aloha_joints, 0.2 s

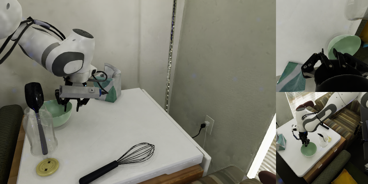R joints 8 66 10 -64 13 131 -52, 732 242 63, -3 31 -95, -80 56 21, 46. Camera 328 -347 492, 75 48 -45, 55 -83 4
[0.134, 1.157, 0.172, -1.110, 0.228, 2.291, -0.900, 0.52]

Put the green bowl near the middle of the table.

[0.135, 1.162, 0.171, -1.097, 0.227, 2.286, -0.898, 0.53]
